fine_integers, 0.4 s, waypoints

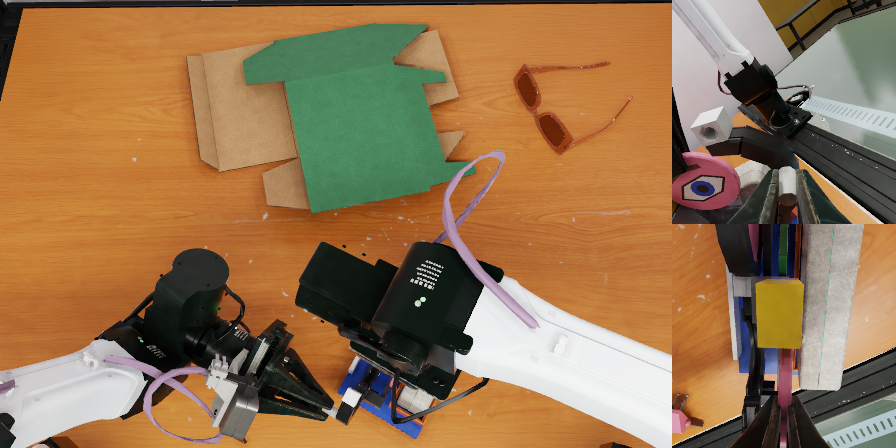R 139 -69 158, 8 -4 -100, -51 -86 0, 6. L 90 24 135, -48 -87 -9, -72 45 -53, 10. Camera -7 -6 850, 40 2 -92, 0 -100 -2
13899,-6943,15802,30102,-8188,1318,587,9004,2395,13476,4531,-17588,12047,985

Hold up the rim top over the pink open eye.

13895,-6940,15801,30050,-8137,1332,0,9478,2146,12404,4971,-17739,12062,736
